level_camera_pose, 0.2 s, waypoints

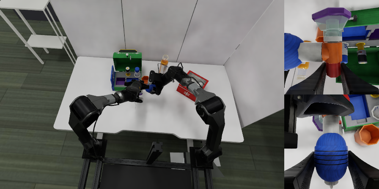R 82 824 492, -46 88 6, 17 2 99, 56. L -5 805 524, 15 65 75, -99 4 17, 24. Camera 961, 2 88 48, 100 -2 0
R521706373454588506517502599056 L499701381515565575401504517024

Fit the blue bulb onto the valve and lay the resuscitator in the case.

R521706373455589506517502598015 L498701381515565575401503517040
